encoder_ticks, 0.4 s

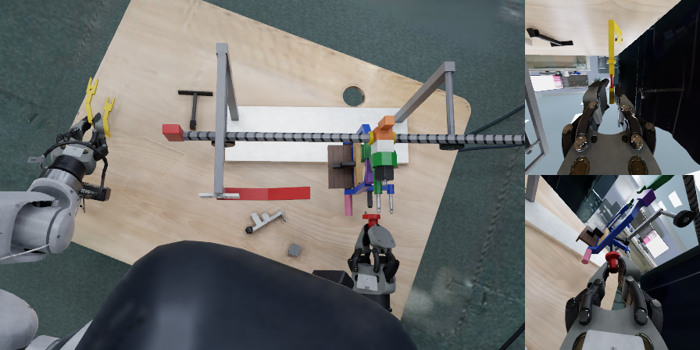R joints -109 -50 54 -100 -111 40 -14, 312 -155 164, 93 36 1, 24 -65 72, 16. L joints 77 -14 -15 -110 172 -36 -46, 312 406 127, 85 15 -51, -17 98 0, 8. Camera 193 9 1092, 15 6 -99, 37 -93 0
805,1475,2665,915,780,2500,1890,16,2919,1888,1881,792,4010,1643,1528,8

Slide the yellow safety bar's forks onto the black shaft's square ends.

805,1475,2665,915,780,2500,1890,0,2868,1902,1933,779,3991,1642,1515,0
